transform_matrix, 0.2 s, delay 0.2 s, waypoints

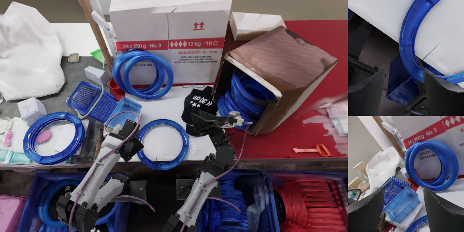R 228 -162 368, 88 39 28, 48 -69 -55, 56. L 154 126 132, 29 8 -95, 63 -76 13, 56. Camera -122 -49 995, 48 -2 -88, -3 -100 1
right matrix: 0.018 0.477 0.879 0.228 -0.618 -0.686 0.385 -0.162 0.786 -0.550 0.282 0.368; gripper: 0.056
left matrix: 0.718 0.631 0.294 0.154 0.640 -0.765 0.080 0.126 0.275 0.131 -0.952 0.132; gripper: 0.056

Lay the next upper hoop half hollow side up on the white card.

right matrix: 0.014 0.476 0.879 0.228 -0.616 -0.688 0.383 -0.162 0.787 -0.548 0.283 0.369
left matrix: 0.737 0.604 0.302 0.158 0.628 -0.778 0.022 0.121 0.249 0.173 -0.953 0.158
